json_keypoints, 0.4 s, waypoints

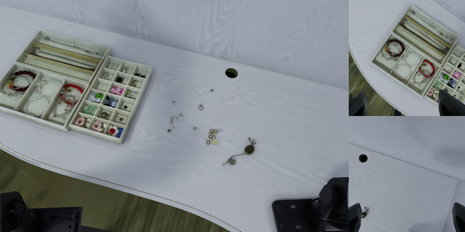R 276 -359 306, 46 -2 -89, 0 -100 2, 98. L 283 354 271, 45 11 -89, 27 -96 2, 77. Camera -34 27 567, 46 -5 -89, -4 -100 3
{"right": {"points": [220.8, -356.7, 412.5, 275.4, -299.4, 304.6, 275.9, -417.6, 306.9]}, "left": {"points": [228.6, 341.1, 377.1, 295.8, 307.0, 271.9, 269.7, 400.7, 269.8]}}

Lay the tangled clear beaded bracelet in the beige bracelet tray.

{"right": {"points": [220.8, -356.6, 412.6, 275.4, -299.3, 304.7, 276.0, -417.5, 307.0]}, "left": {"points": [222.6, 356.1, 409.3, 279.1, 306.2, 304.1, 281.1, 403.2, 303.9]}}
